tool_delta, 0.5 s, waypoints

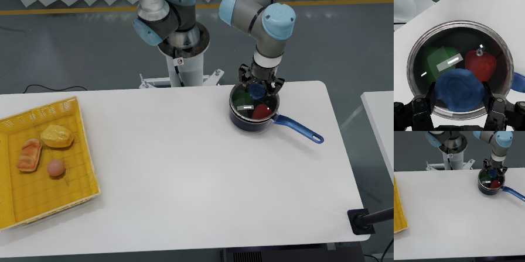R 186 755 517, 0 100 0, 88 0 -47, 62. Camera 895, -1 90 44, 100 1 0

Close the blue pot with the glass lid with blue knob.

R499499513500500500518
